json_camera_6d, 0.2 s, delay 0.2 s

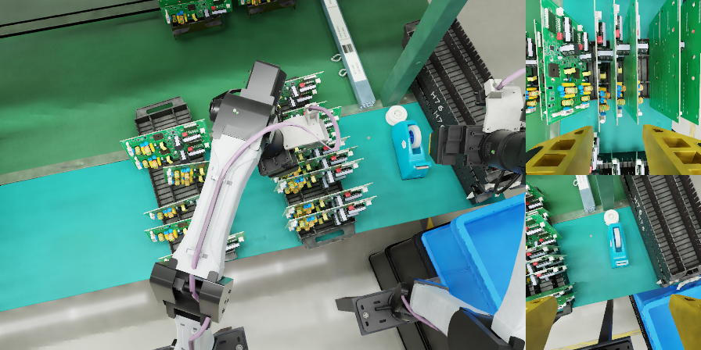R 355 -56 680, -1 -18 98, 100 -1 1, 94. L 42 -41 766, 37 17 91, 29 91 -29, 39. Camera 939, 0 -31 -95
{"right": {"position": [0.355, -0.056, 0.680], "rotation": [-0.004, -0.983, -0.182, 1.000, -0.005, 0.005], "gripper": 0.094}, "left": {"position": [0.042, -0.041, 0.766], "rotation": [0.884, -0.370, -0.285, 0.289, 0.913, -0.287], "gripper": 0.039}}

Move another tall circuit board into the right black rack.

{"right": {"position": [0.355, -0.056, 0.680], "rotation": [-0.003, -0.983, -0.182, 1.000, -0.004, 0.005], "gripper": 0.094}, "left": {"position": [-0.073, -0.043, 0.804], "rotation": [0.951, -0.261, -0.164, 0.217, 0.944, -0.247], "gripper": 0.040}}
